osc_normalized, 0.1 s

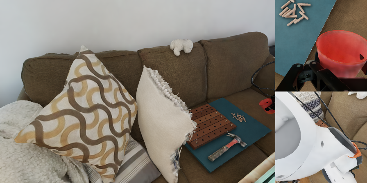R 383 -456 144, 33 17 -93, 51 -86 2, 68. Camera 1 733 880, 70 -37 -60, -43 -90 5

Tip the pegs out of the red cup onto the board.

[0.028, -0.020, -0.011, 0.044, -0.101, -0.027, 0.35]
